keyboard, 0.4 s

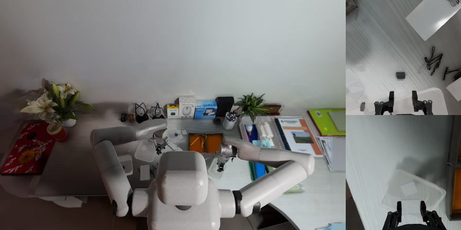R 287 1164 415, 0 100 0, 8 0 100, 34. L -75 1159 531, 1 100 0, -56 0 -83, 34. Camera 1234, 0 82 57, 100 0 0

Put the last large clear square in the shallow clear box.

R> x12 L> d4 s1
